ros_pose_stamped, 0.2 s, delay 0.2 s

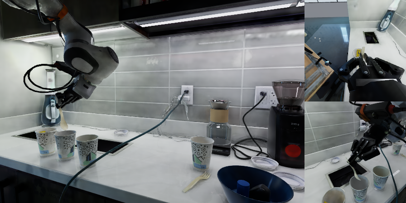R 303 435 234, -48 66 -58, 81 58 -2, 10. Camera 254 -402 327, 52 85 -10, 85 -53 0
pose: {position: {x: 0.3035, y: 0.4353, z: 0.2341}, orientation: {x: -0.410, y: -0.788, z: -0.203, w: 0.412}}
gripper: {position: 0.0103}

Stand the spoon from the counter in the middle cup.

pose: {position: {x: 0.3042, y: 0.4281, z: 0.1660}, orientation: {x: -0.404, y: -0.790, z: -0.210, w: 0.411}}
gripper: {position: 0.0000}
